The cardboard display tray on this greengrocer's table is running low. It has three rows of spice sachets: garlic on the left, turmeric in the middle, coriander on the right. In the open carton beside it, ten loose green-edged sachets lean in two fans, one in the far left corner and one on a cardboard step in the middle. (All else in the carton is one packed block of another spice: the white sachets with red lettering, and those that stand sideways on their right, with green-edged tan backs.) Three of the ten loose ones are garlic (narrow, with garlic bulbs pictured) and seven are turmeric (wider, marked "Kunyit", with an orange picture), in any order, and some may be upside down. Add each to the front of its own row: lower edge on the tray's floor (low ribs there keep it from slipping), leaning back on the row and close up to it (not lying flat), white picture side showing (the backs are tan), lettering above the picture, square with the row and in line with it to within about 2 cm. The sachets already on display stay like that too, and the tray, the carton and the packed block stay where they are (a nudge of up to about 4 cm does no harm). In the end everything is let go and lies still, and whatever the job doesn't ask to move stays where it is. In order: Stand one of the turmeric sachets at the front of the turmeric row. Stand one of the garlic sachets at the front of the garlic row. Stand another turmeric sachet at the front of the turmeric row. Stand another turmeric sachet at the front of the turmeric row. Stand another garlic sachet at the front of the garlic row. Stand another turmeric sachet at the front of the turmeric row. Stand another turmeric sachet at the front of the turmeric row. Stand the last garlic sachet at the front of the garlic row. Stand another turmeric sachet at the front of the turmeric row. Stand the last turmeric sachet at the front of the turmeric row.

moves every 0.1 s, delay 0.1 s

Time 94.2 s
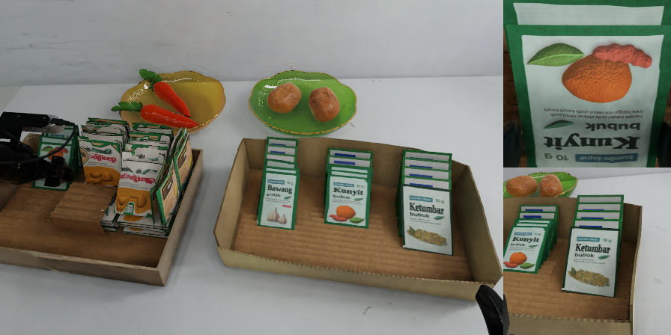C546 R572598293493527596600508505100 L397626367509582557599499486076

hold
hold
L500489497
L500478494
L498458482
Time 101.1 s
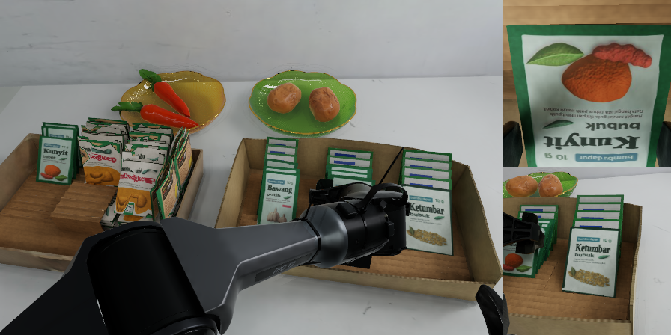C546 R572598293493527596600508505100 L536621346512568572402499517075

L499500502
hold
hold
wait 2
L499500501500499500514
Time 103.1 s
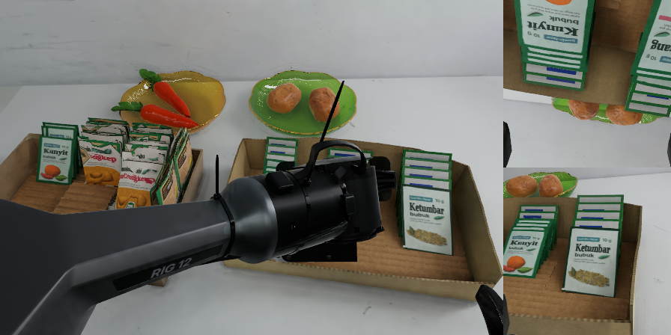C546 R572598293493527596600508505100 L518596334513568572401517502088

L411484496487457456500
L413484496488456454500
L414484496488456454500
L416487497489456455500
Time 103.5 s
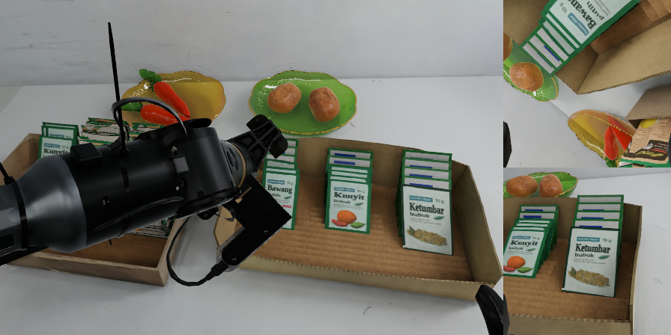C546 R572598293493527596600508505100 L487589334510572569431555453088

L417489498489456455500
L421495500489456455500
L424498502490455456500
L427503505491455457500
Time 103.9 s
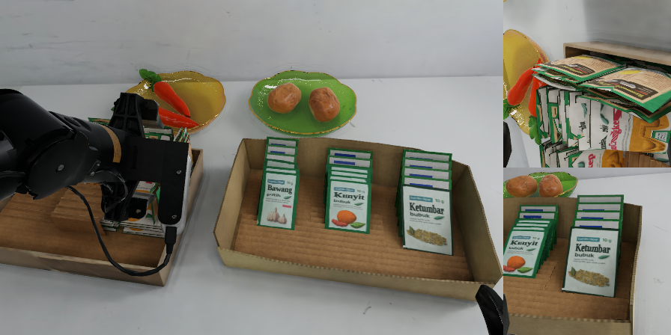C546 R572598293493527596600508505100 L458587334510575565496566425088

L429506508491455457500
L426510514492455459500
L423513519492456460500
L422520526492460464500
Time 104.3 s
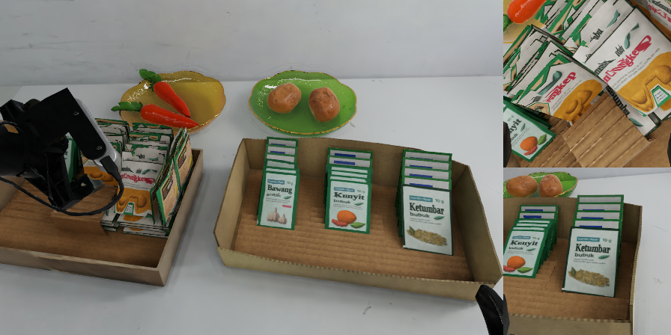C546 R572598293493527596600508505100 L431589338510577563563545436088

L424522531493464467500
L429526538495468471500
L433529542495470473500
L457535546496478480500
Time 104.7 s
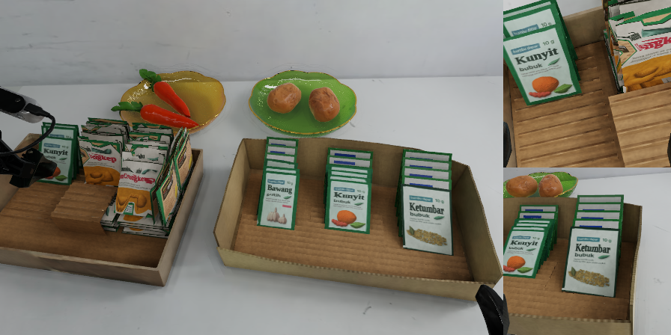C546 R572598293493527596600508505100 L405597348510578561594513469088

L479538547498486486500
L498531538499494493500
L505522531501498497500
L507509520
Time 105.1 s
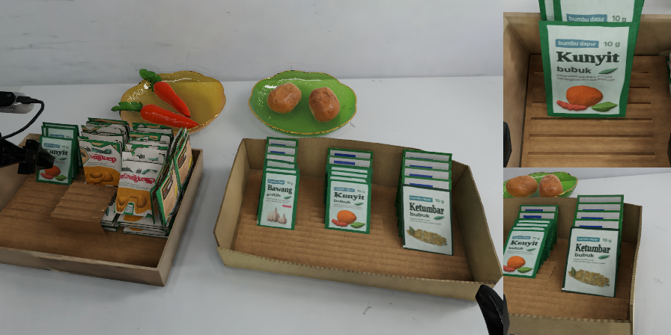C546 R572598293493527596600508505100 L396610361511580559599498485088

L505501512
L504498507
L503497506
L503497506
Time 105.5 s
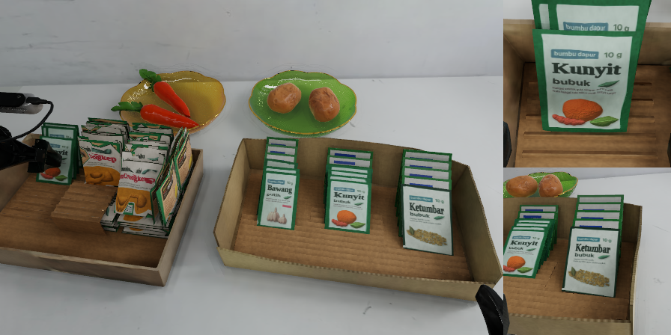C546 R572598293493527596600508505100 L396612363511579560599497485088

L503497505
L504497505
L504498505
L504498505
L504498505
L504498505
L504498505
L503498504
L502498503
L502498503
L502499503
L502499503
L502499502
L501499502
L501499502
L501499502
L501499502
L501499502
hold
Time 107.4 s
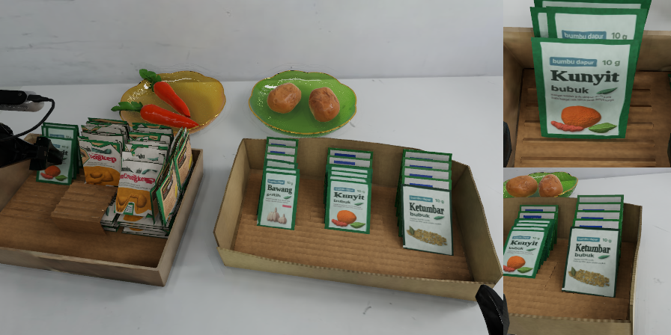C546 R572598293493527596600508505100 L397612364511579560599497485088

hold
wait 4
L500510504
L499520508500500501500
L498530513
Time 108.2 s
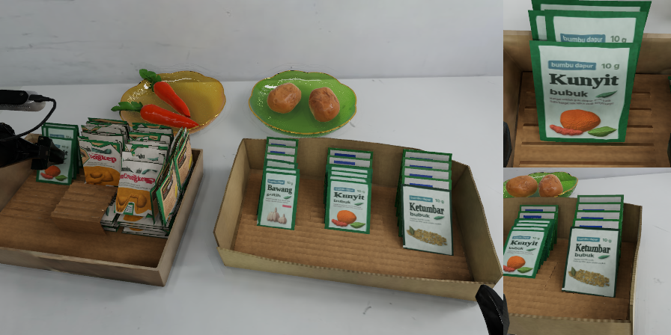C546 R572598293493527596600508505100 L397613365511579561599497485088

L498535516501501502500
L498529513
L498521510
L499509506
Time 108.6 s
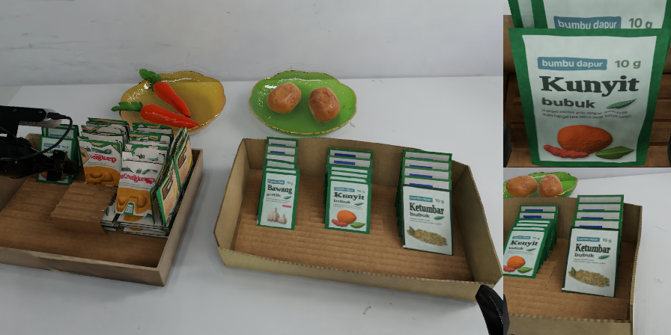C546 R572598293493527596600508505100 L397624370511579561599499484088

L499503503
L498502500
L497501500
L497501499
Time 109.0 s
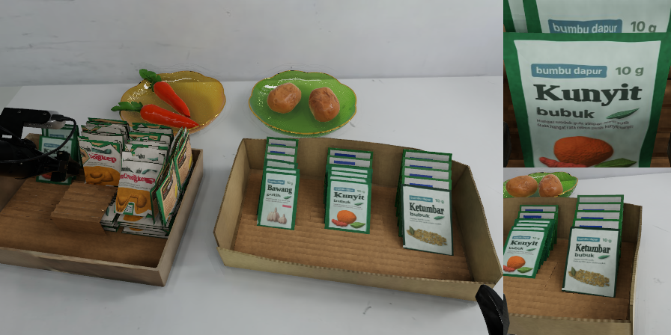C546 R572598293493527596600508505100 L397625371511578561599499483088

L497501499
L497501499
L497501499
L497501499
L498501499
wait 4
L499501500499500500482
L499501500499500500482
L500500500500500500490
hold
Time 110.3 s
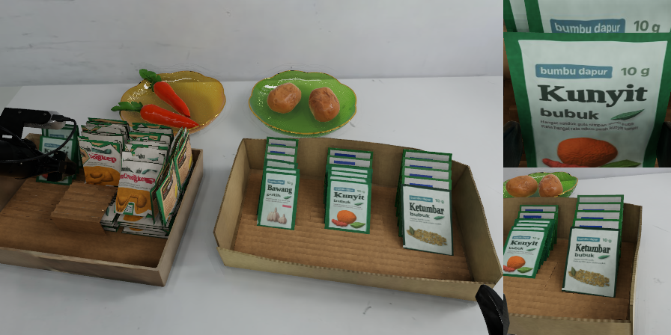C546 R572598293493527596600508505100 L397625371511578561599500483075

hold
hold
L501500499499500499506
hold
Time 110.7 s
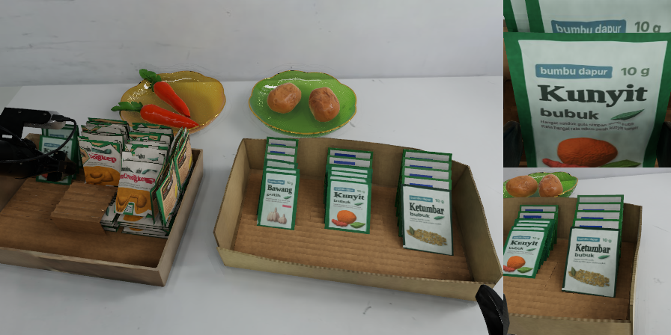C546 R572598293493527596600508505100 L397625371510578561599500483075

hold
hold
hold
L501489497
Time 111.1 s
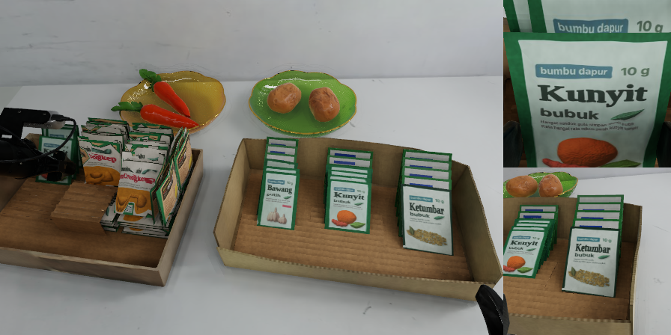C546 R572598293493527596600508505100 L397625371510578561599500484075

L500478495
L499458483
L496441472
L508433459
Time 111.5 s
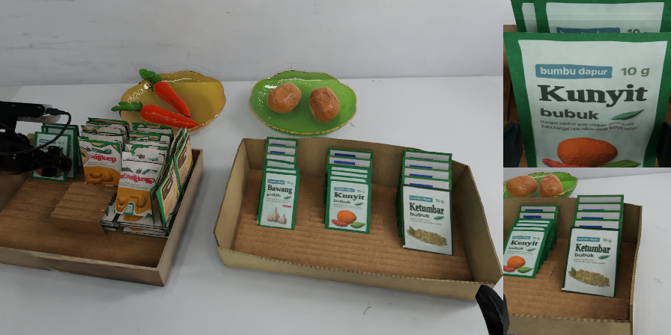C546 R572598293493527596600508505100 L396618369511579561599499484075

L522437448
L546451445
L563462446
L576472450
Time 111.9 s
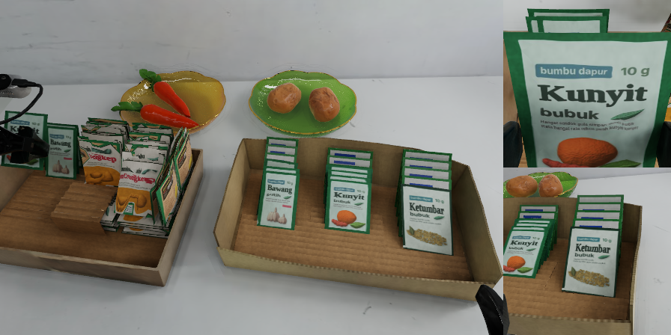C546 R572598293493527596600508505100 L404597354510578562599500484075

L580476452499501499500
L582481459
L583486466499500499500
L585493476
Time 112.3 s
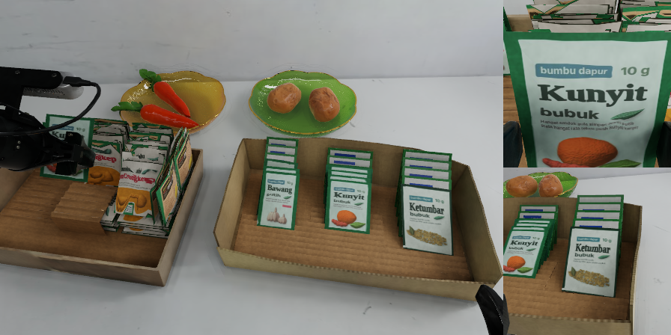C546 R572598293493527596600508505100 L431589339512579560598499482075

L586497482
L587504486500499499500
L587508490
L587515495
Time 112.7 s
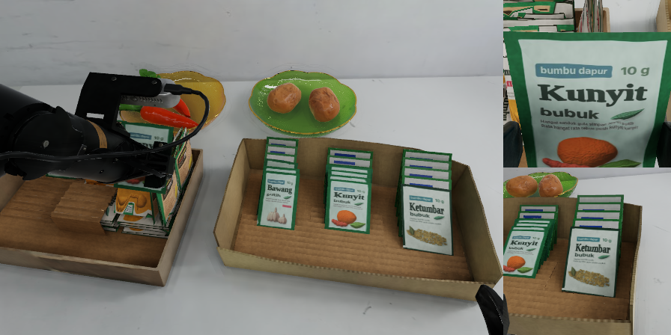C546 R572598293493527596600508505100 L461589333512580559598499481075

L587519498
L587521499500499500500
L587522499
L587522498
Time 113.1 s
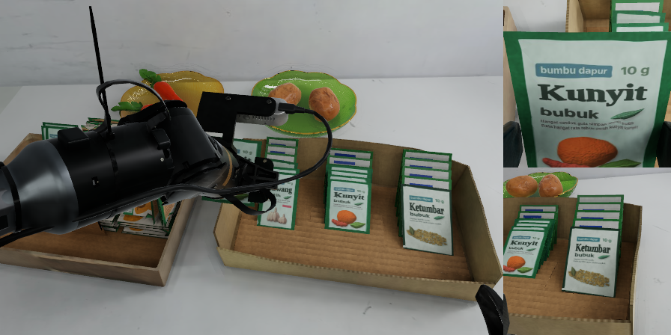C546 R572598293493527596600508505100 L491595332512580559598499482075

L586522498500500499500
L583524500
L579526502
L560534510
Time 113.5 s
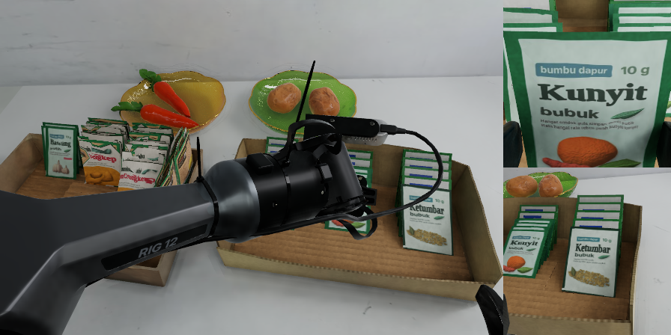C546 R572598293493527596600508505100 L520604332513580558598498481075

L541541517
L521542521
L509538521
L503526517
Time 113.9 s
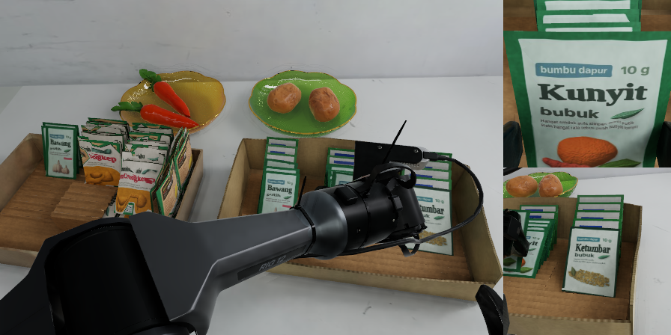C546 R572598293493527596600508505100 L534619336511581558598500481075

L502516513
L503506508
L503500505
L502497504
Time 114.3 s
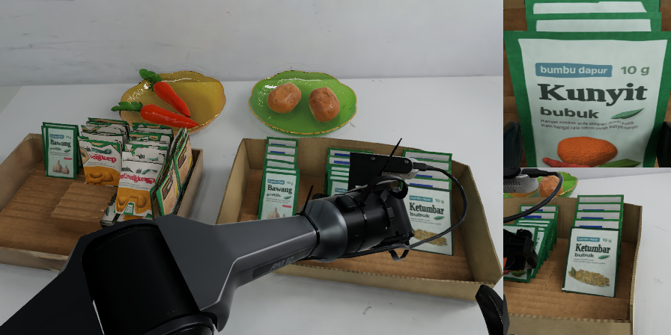C546 R572598293493527596600508505100 L534626339510581558598500482075

L502496503
L501496503
L501496503
L501496503
L501496503
L501497503
L501497503
L500497503
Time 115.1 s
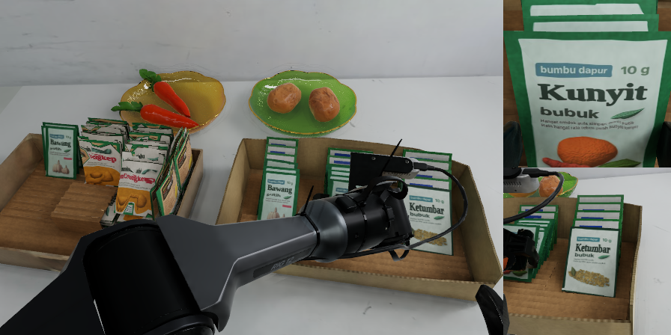C546 R572598293493527596600508505100 L535626339511581558598500482075

L500497503
L500497502
L500497502
L500497502
L501497502
L500497502
L500497502
L500497502
L500497502
L501497502
L500498502
L500498501
L500498501
L500498501
hold
L500498501500500500514
L500498501500500500514
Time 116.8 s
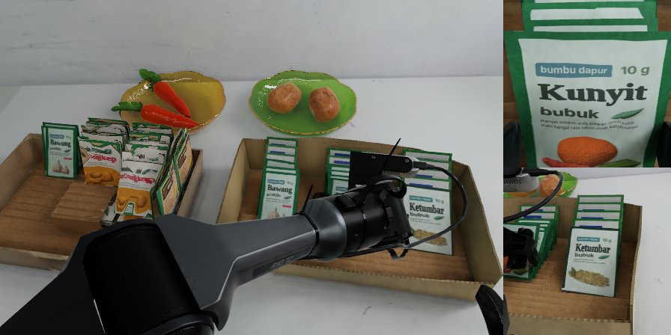C546 R572598293493527596600508505100 L535626340511580558598500481078

L500498501500500500509
hold
hold
hold
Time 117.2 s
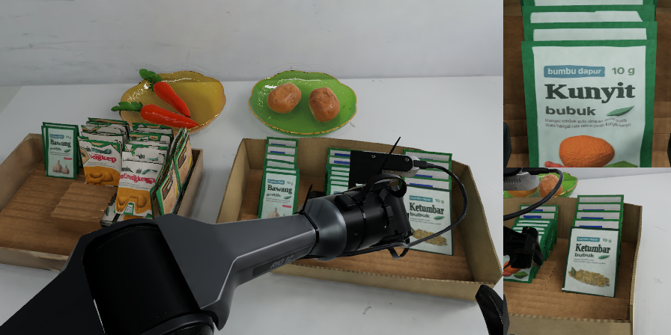C546 R572598293493527596600508505100 L535625340512580559598499482088

L499489493
L499479487
L490460476
L482445466
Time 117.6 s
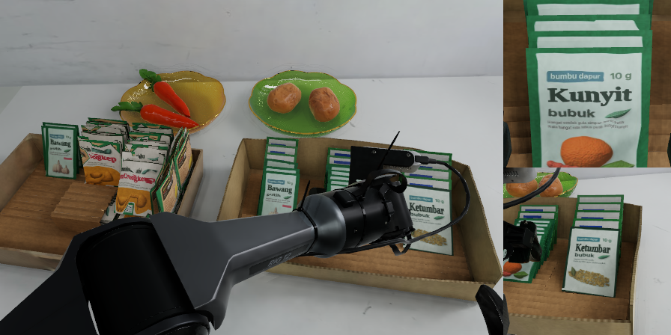C546 R572598293493527596600508505100 L535621339512580559598499482088

L461443464
L444447468
L423464481500500501500
L411478493501499501500
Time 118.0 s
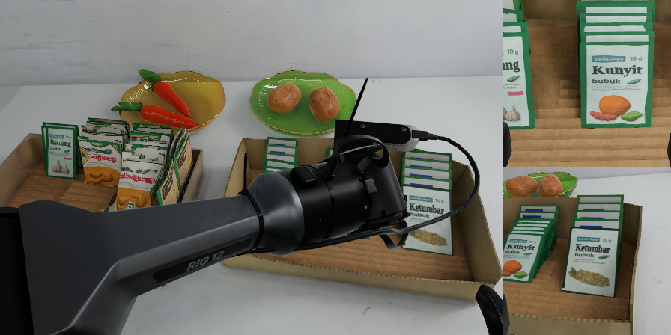C546 R572598293493527596600508505100 L522602330513579559598498481088

L405487503
L406489506502500500500
L408489506
L409490505502501500500
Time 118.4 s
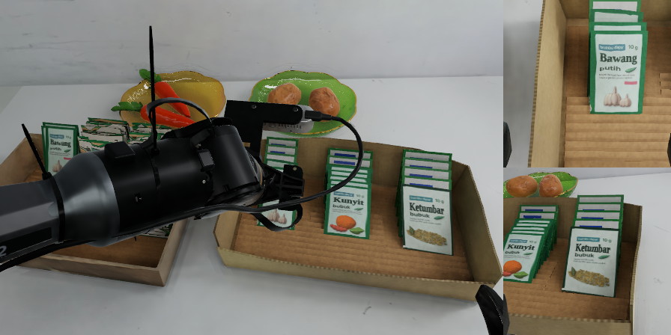C546 R572598293493527596600508505100 L490595331510579561599499484088

L409492505
L409494506502501500500
L410497507
L411499509503502499500
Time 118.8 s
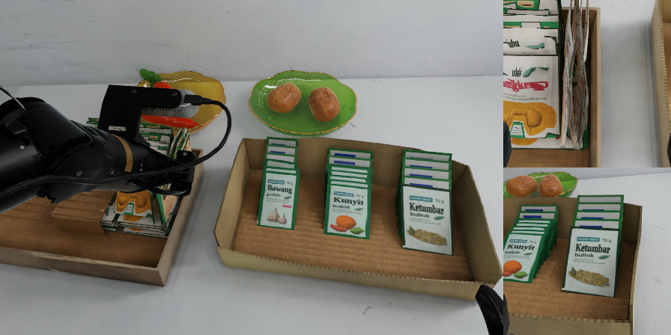C546 R572598293493527596600508505100 L458591334510578562599500485088

L413503515503502499500
L414506521503502499500
L417512530503502500500
L419517537
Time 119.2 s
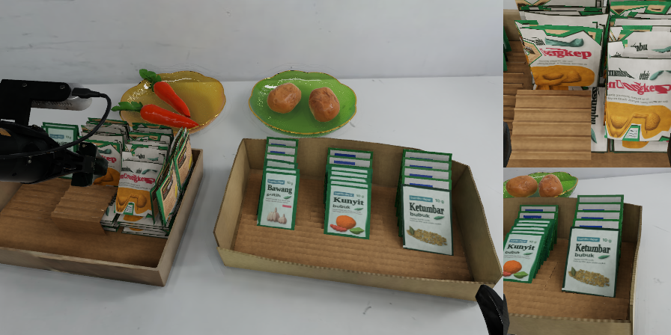C546 R572598293493527596600508505100 L427592340511576564599499485088

L425522544502502499500
L429526548
L454534550
L477540551
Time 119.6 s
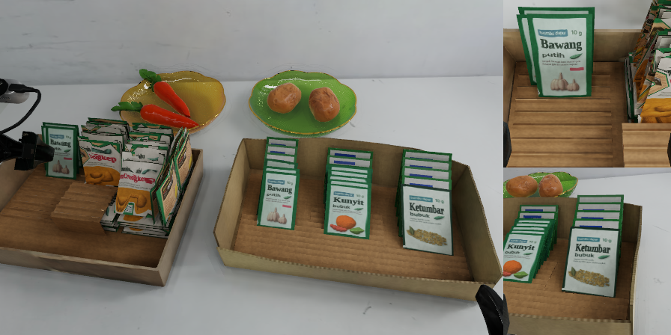C546 R572598293493527596600508505100 L401599355511575565599500484088

L497536540
L505528532
L506515519
L505506510
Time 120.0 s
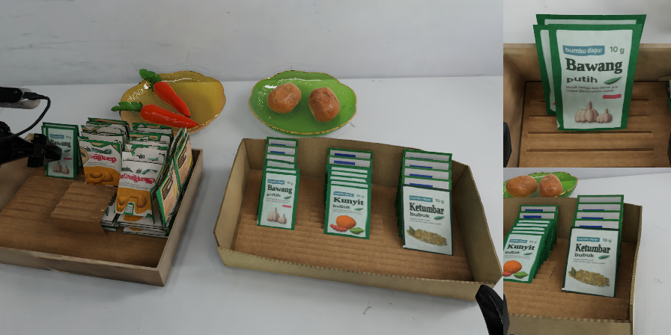C546 R572598293493527596600508505100 L397610366513576564599498483088

L504501505
L504501503
L504501503
L504501503
L504501503
L504501503
L504502503
L504502502
L504502502
L504502502
L504502502
L504502502
L504502502
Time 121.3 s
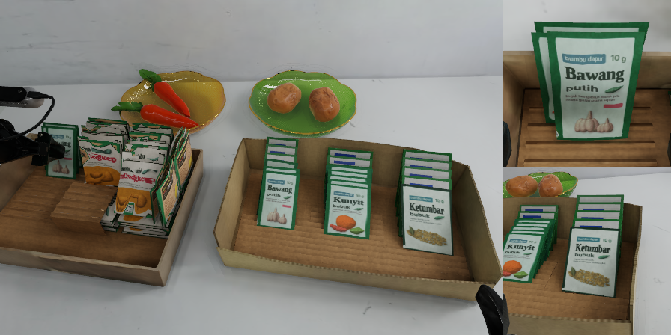C546 R572598293493527596600508505100 L397611368513575565599498483088

L503502501
L502502501
hold
hold
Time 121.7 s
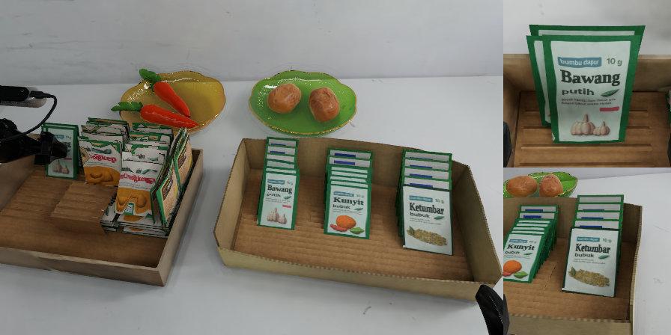C546 R572598293493527596600508505100 L398611368513575565599498483088

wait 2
L500510504500499501495
L501518509500499502495
L501528514
L501533515499500502500
L500526513
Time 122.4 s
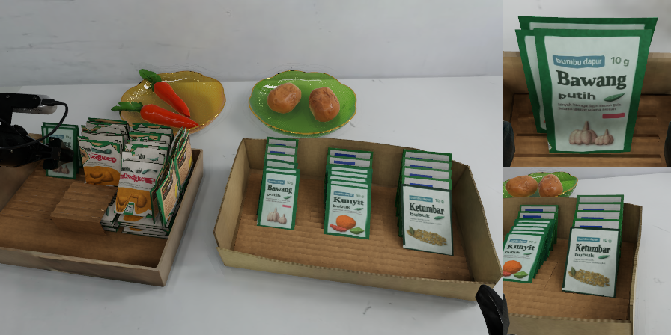C546 R572598293493527596600508505100 L398618371511576565599499484084

L499517511
L499507507
L499501504
L500498502
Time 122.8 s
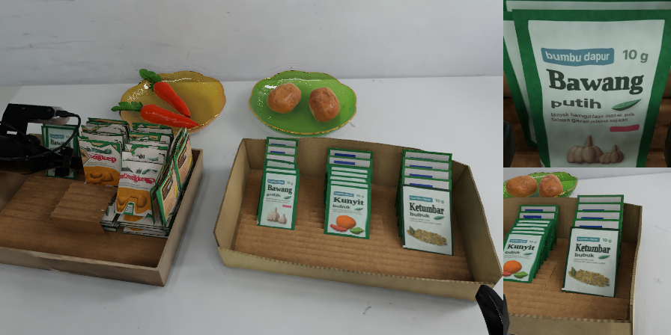C546 R572598293493527596600508505100 L398624374511576564599500484084

L500498501
L500498501
L500498501
L500498501
L500498501
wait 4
L500499500500500501477
L500499500500500501477
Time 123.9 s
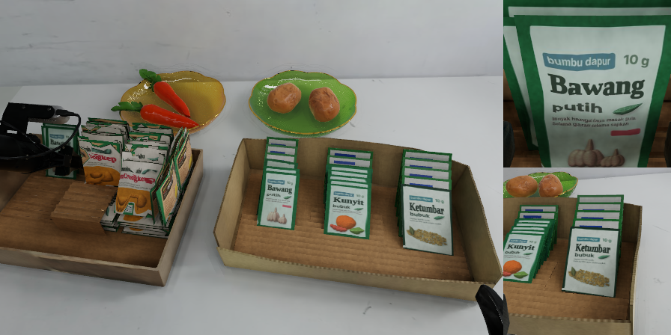C546 R572598293493527596600508505100 L398624374510576564599500484079

L500500500500500500488
hold
hold
hold
L499499499500500500506
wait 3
L499488497
L499476495
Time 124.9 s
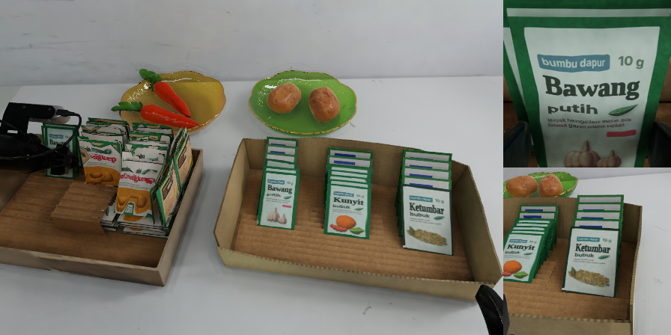C546 R572598293493527596600508505100 L398624374510576564599500484065

L498456482
L498441470
L509437454
L523442443
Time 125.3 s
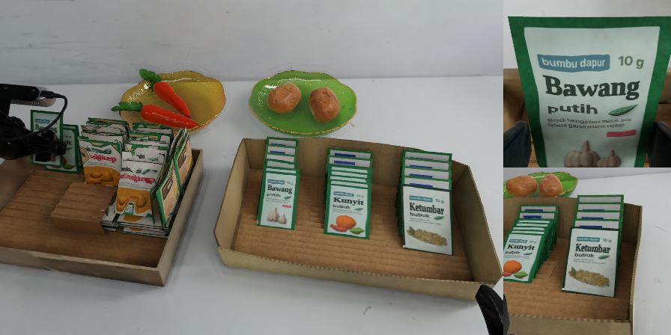C546 R572598293493527596600508505100 L398609370509574566599502484065

L546457438496500498500
L561469437496501498500
L574479441495501498500
L578483443495501498500
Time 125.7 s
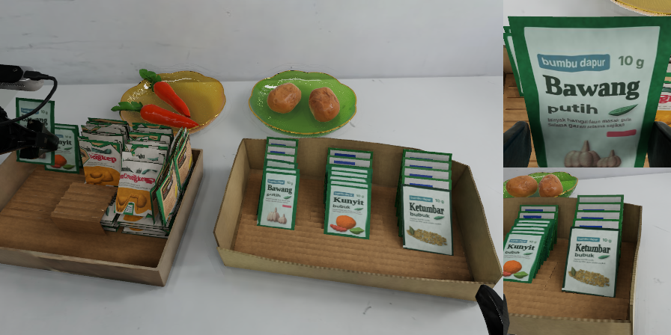C546 R572598293493527596600508505100 L412592351510575565599501483065

L582489453495500498500
L585494461496500498500
L587501472495499499500
L588506480496498499500
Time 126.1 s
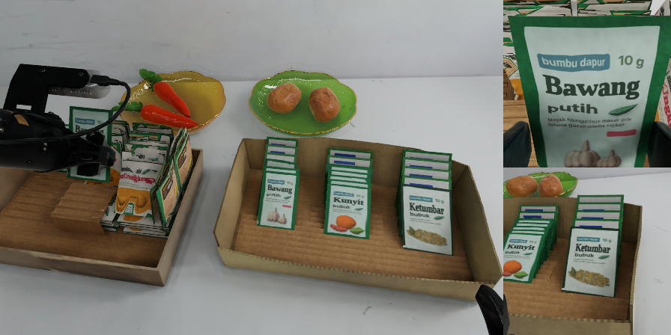C546 R572598293493527596600508505100 L441587337513577562598499480065

L586513488496498499500
L586518495497498500500
L586526500496498500500
L585531502496498500500
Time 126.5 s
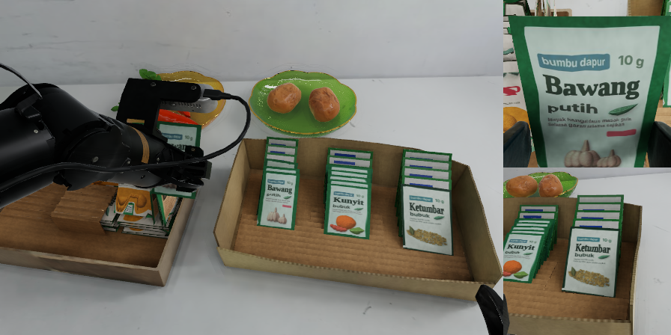C546 R572598293493527596600508505100 L472591333514580558598498480065

L577537506497498500500
L571542510
L549548516
L532551522500499501500
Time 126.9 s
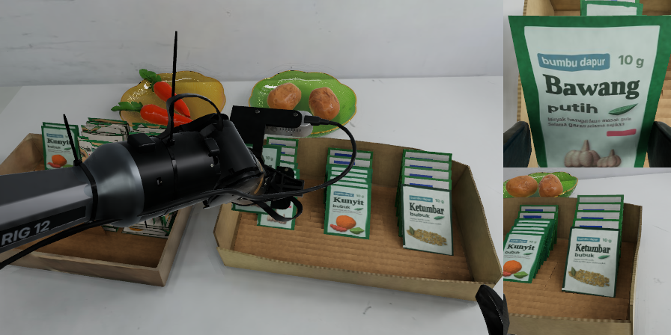C546 R572598293493527596600508505100 L498604335513582555598497481065

L516548523
L509543522
L503531517
L501521513
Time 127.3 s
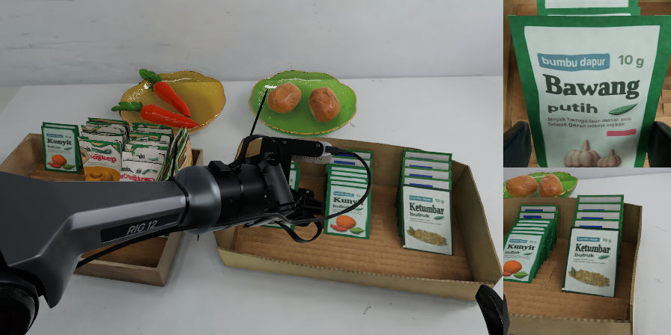C546 R572598293493527596600508505100 L504620340512583555598499481065

L500510508
L499505505
L498502503
L498502503
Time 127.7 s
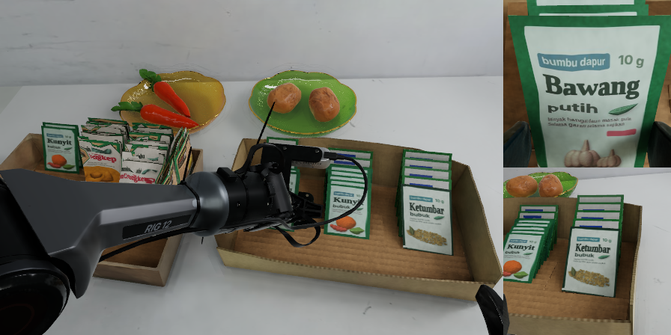C546 R572598293493527596600508505100 L505624342512582555598498481065

L498502502
L498502502
L498502502
L498502502
L498502502
L498502502
L498502502
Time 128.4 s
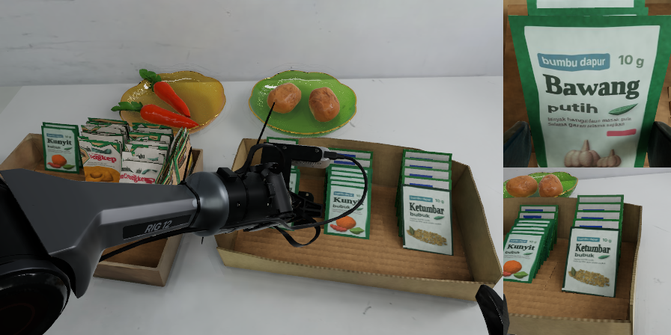C546 R572598293493527596600508505100 L505624342513582556598498481065

L498502501
hold
hold
hold
L499501499499500500514
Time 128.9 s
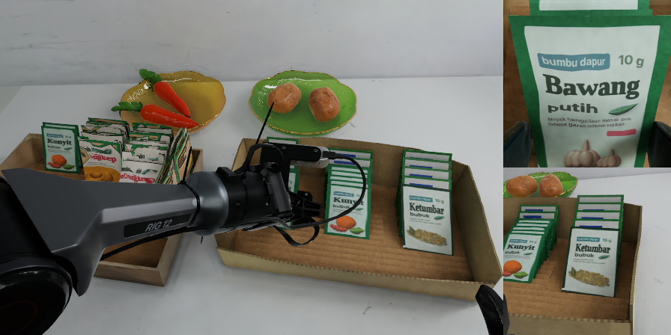C546 R572598293493527596600508505100 L504624343512582556598498481065

L499501499499500500514
L499501499499500500509
hold
hold
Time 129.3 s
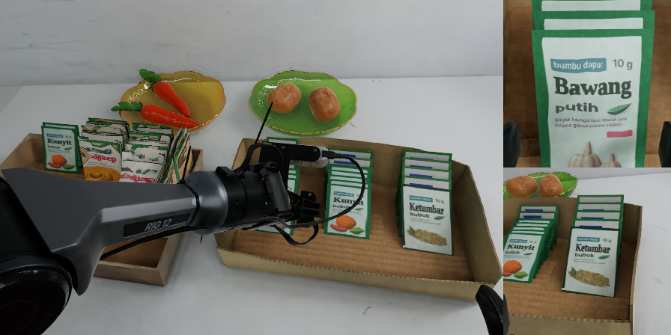C546 R572598293493527596600508505100 L504624343512582556598498481078

hold
L500491493
L500481488
L499461477
L498445468
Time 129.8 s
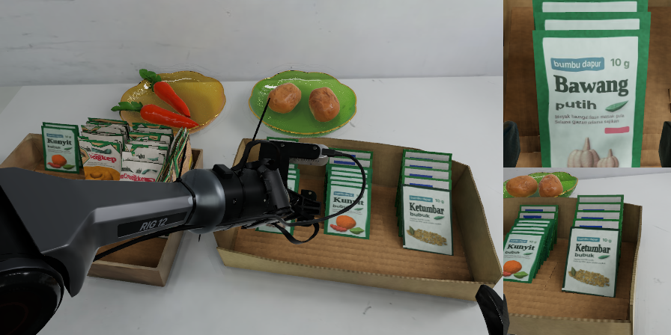C546 R572598293493527596600508505100 L504621342513582556598497481078

L481438465501500501500
L464439467
L439453479503500501500
L421468491503499502500
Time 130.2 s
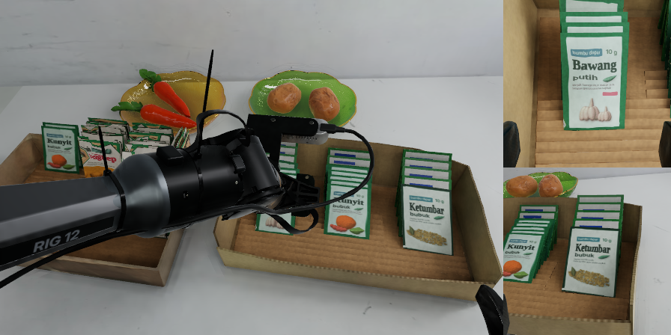C546 R572598293493527596600508505100 L498602332514581557598496481078

L409479500504498502500
L409483504504499501500
L412485506505500500500
L414487507505501499500
